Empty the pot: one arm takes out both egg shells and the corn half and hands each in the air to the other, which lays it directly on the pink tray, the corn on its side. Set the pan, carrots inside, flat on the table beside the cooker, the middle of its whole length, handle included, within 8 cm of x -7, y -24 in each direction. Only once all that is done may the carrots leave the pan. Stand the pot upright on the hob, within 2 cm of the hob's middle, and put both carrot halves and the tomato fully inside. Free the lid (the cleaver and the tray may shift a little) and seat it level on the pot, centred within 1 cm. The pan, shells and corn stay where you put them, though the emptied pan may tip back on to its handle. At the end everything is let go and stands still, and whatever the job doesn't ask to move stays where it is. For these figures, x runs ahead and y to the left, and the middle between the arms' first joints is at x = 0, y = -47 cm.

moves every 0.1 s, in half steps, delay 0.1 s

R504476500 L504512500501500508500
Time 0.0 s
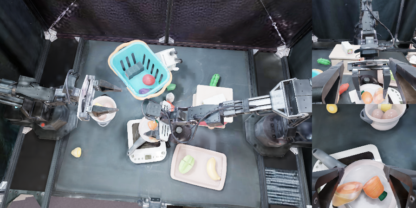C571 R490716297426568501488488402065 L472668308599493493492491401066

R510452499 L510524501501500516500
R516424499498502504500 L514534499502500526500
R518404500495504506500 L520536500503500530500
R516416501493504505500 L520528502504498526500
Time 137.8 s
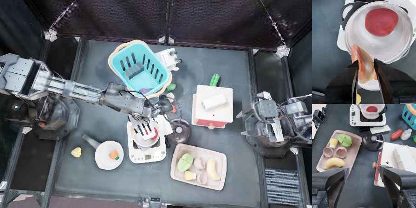C571 R571678289437577494509499400048 L485705294498600500546501411021

L514484505499500494490
L514484503499500494490
L514484503499500494490
L514484505499500494490
L514484505499500494490
L512484505499500494490
L514484505499500494490
L514484505499500494490
L514484505499500494490
L514484505499500494490
L512484505499500494490
L514484505499500494490
L514484505499500494490
L514484505499500494490
L514482505499500494490
L514484505499500494490
L512484505499500494490
L514484505499500494490
L514484505499500494490
L512484505499500494490
L512484505499500494490
L512484505499500494490
L514484505499500494490
L519490508495500487490
L525498512492502483490
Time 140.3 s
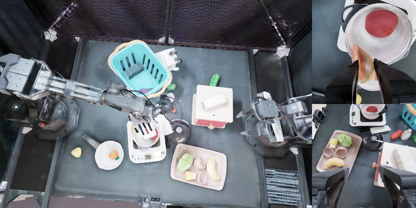C571 R571678289437577494509499400048 L486705294499600500546500411021

L527510517488502479490
L524516518486502479490
L521524514490500483490
L513530509493500489490
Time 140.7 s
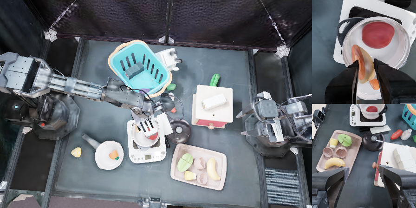C571 R571678289437577494509499400048 L490710296508599493544490411020

L507528507497500492490
L505528507
L505522507
L503520506
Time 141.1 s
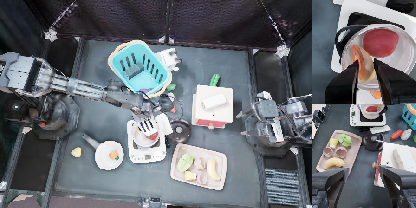C571 R571678289437577494509499400048 L490716296510599492544488411020

L503510506
L506500505
L506494505500500498516
L506494505500500498516
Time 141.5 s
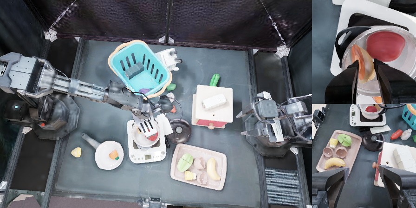C571 R571678289437577494509499400048 L490718296510599492544488411022

L506492505500500496513
L507492507
L506468505500502496500
L504444504500504496500
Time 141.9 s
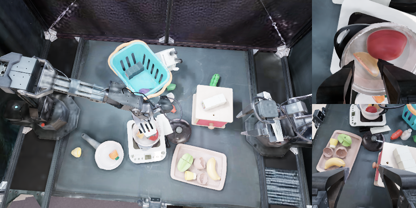C571 R571678289437577494509499400048 L490718296509599492544489411034

L500500500500500500500
L500500500500500500500
hold
L500492502
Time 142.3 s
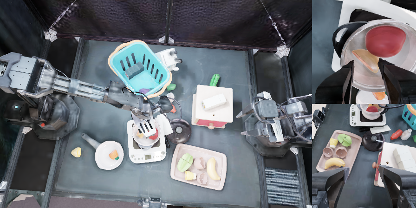C571 R571678289437577494509499400048 L488717296507599492544490411035

L504492502
L504492502
L502468500500502498511
L500444498500504498511
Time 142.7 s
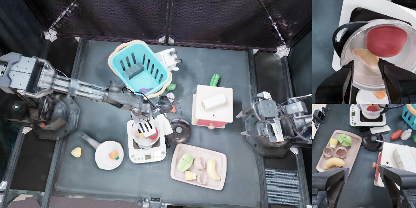C571 R571678289437577494509499400048 L488717296506600492544490411039

L493432491500518496506
L486436481501532494500
L479456472503542492500
L477470470503544492500
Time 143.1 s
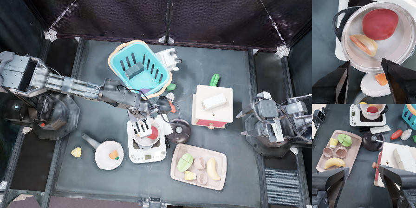C571 R571678289437577494509499400048 L485709294505600492530491405045

L471484469503546494500
L466492473502544498500
L466494473502544498500
L466494473502546498500
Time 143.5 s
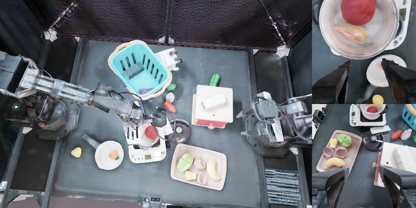C571 R571678289437577494509499400048 L479707289504600493503492400045

L465494471502546496500
L465494471502546496500
L465494471502544496500
L466496473502544496500
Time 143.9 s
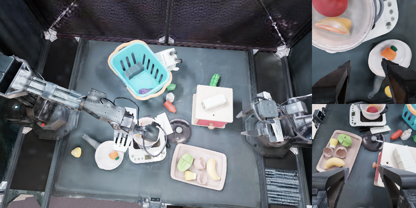C571 R571678289437577494509499400048 L473707284503600493475494403045

L467496471502544496500
L467498471502546496500
L465500469502546496500
L465502471500546496500
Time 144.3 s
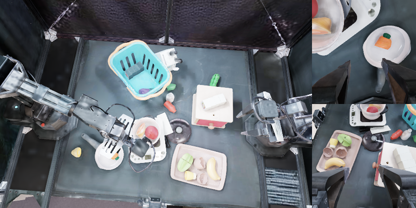C571 R571678289437577494509499400048 L467707279503600495449497414045

L465510471500542496500
L467514471500536496500
L470516473500530498500
L480518480500518498500
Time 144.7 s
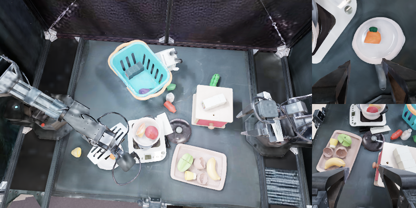C571 R571678289437577494509499400048 L461709274503600495431498428045

L487520489500510498500
L491518493
L493516493
L493514491
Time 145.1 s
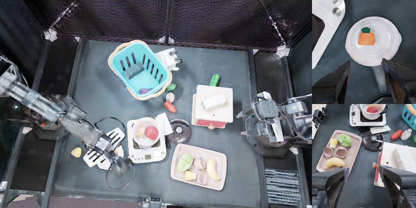C571 R571678289437577494509499400048 L459712272504600495428499431045

L493516491498502500500
L493516491
L494514495
L496508496
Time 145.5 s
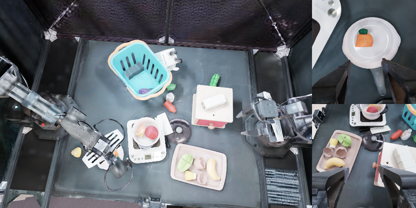C571 R571678289437577494509499400048 L458714272504600495427499432045

L498506496
L498504498
L498502498
L498502498
L498502498
L498502498
L498502498
L500508498
L500514496502498502500
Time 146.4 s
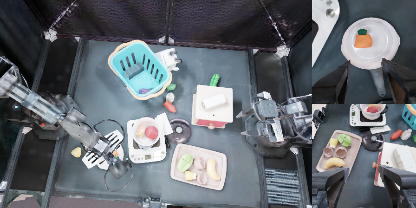C571 R571678289437577494509499400048 L458715271504600494427499431045

L500518498
L502518498502498502500
L504518498502496500500
L502518500
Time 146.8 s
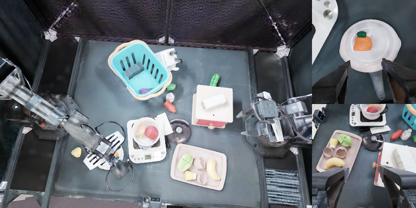C571 R571678289437577494509499400048 L458718271503600495429499430045

L502518500502496500500
L502518500502496502500
L502516500
L502518500
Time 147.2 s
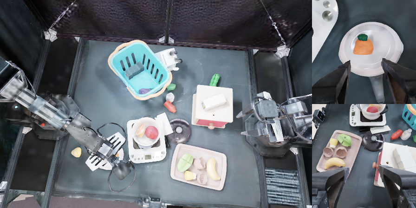C571 R571678289437577494509499400048 L458721271502600496430499429045

L502518500500496500500
L502518500
L502518500
L500518502502498502500
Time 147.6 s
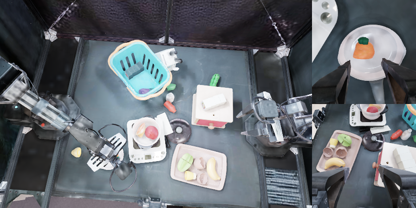C571 R571678289437577494509499400048 L458724270502600496431499428045

L500518502
L502516500
L500516500
L502516502
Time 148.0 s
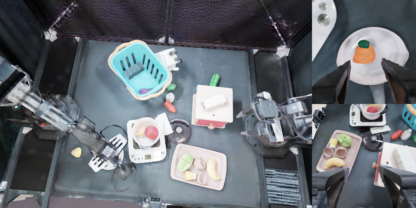C571 R571678289437577494509499400048 L459727270501600497432499427045

L500518502
L500518502
L500518502
L500518502
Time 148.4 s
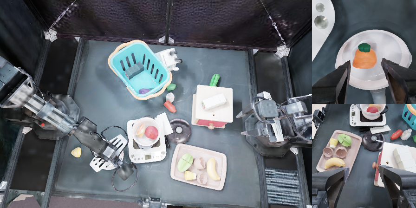C571 R571678289437577494509499400048 L458730270501600497432499427045

L500518502
L500518500
L500512500
L502506502
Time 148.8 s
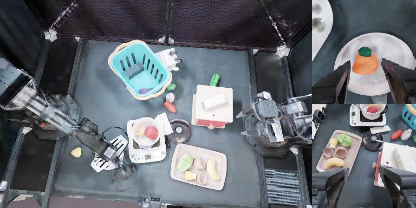C571 R571678289437577494509499400048 L459733270501600497432499427045

hold
L500502502500500500460
L500500502500500500460
L498500502500500500464
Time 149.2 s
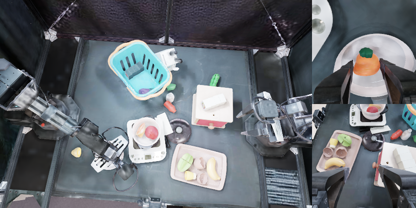C571 R571678289437577494509499400048 L459733270501600497432499427037

L498500502500500500464
L500500502500500500464
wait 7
L498478502
L498456500
L504438502500488496490
L516428499499476492490
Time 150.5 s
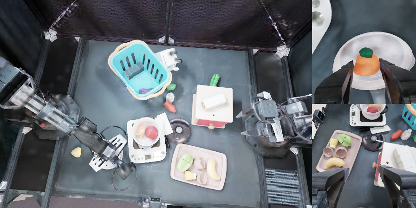C571 R571678289437577494509499400048 L457729272500600498434498425036

L526436500499466488490
L530448501499462488490
L532458505499460488490
L534462505497458486490
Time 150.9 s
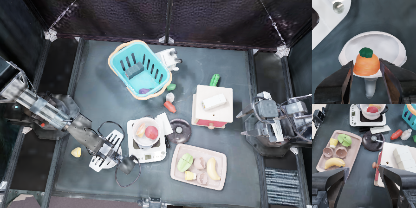C571 R571678289437577494509499400048 L459721272505600499452501412036

L534462505497458486490
L536462505499458486490
L534462505499458486490
L533462507499458486490
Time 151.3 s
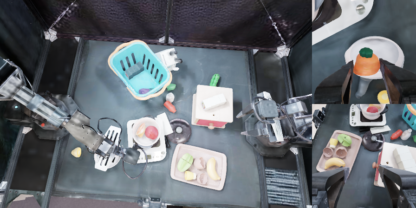C571 R571678289437577494509499400048 L462716273511599501478503403036

L533462507499458486490
L533462509499458486490
L533462509499458486490
L535462509501458486490
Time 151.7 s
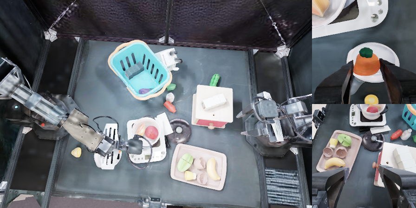C571 R571678289437577494509499400048 L465712275516599504504503400036

L537464509501458486490
L537466509501458488490
L537472511503458488490
L537474511503458488490
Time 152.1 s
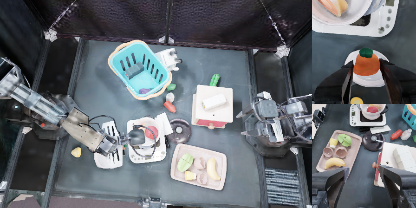C571 R571678289437577494509499400048 L469708276519598509531503405036

L539476514505458488490
L539478514505458488490
L541482516507458489490
L541482516507458489490
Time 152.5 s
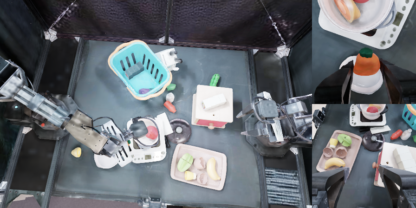C571 R571678289437577494509499400048 L474706278520597517555503417036

L541486518507458491490
L543486516507458491490
L544488520509458491490
L545490518509458491490
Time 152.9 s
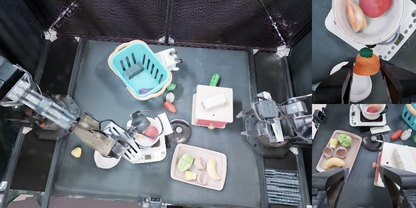C571 R571678289437577494509499400048 L479706280518595525575503434036

L544492520509458491490
L542492520509460491490
L533490517509472493490
L529490513507478495490
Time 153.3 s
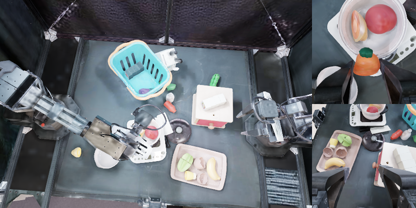C571 R571678289437577494509499400048 L484707283514593533589503454036

L529490511505478494490
L529490513505478494490
L527490515507480495490
L525488514507480493490
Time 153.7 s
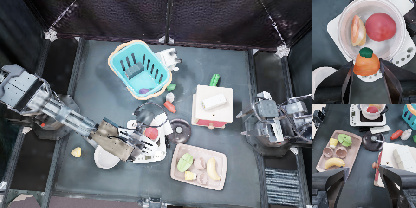C571 R571678289437577494509499400048 L486707284510593536594503465036

L525488512507480495490
L523488512505484494490
L519488510503490494490
L513488507502496496490
